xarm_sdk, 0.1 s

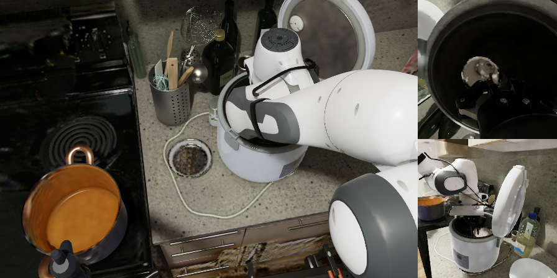R 538 -3 151, 10 -8 -99, -78 62 -12, 36. Camera 33 248 973, 51 -10 -86, -19 -98 0
arm.set_servo_cartesian([538.1, -2.7, 151.4, -172.9, -0.1, -128.3])
arm.set_gripper_position(349)

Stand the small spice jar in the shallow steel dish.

arm.set_servo_cartesian([535.9, -2.1, 155.9, -172.8, 0.2, -128.4])
